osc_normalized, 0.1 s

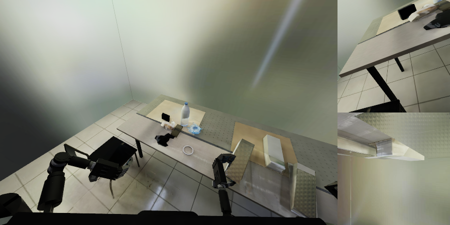R 413 -445 91, -10 -99 -14, -77 16 -61, 101, tips -112 -46 142, -149 -160 136, -125 -182 136, -98 -200 127. L 471 400 117, 90 27 -34, 28 -96 -2, 114, tips -111 42 144, -161 174 130, -136 197 129, -109 216 121. Base. Camera 38 0 904, 79 1 -61, 1 -100 1

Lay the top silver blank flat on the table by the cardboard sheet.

[-0.001, -0.003, 0.000, 0.000, 0.000, 0.000, -0.05, 0.000, 0.000, 0.000, -0.030, -0.038, 0.012, -0.031, -0.041, 0.011, -0.030, -0.044, 0.013, 0.000, 0.000, 0.000, 0.000, 0.000, 0.000, -1.00, 0.000, 0.000, 0.000, 0.000, 0.000, 0.000, 0.000, 0.000, 0.000, 0.000, 0.000, 0.000, 0.000, 0.000, 0.000]
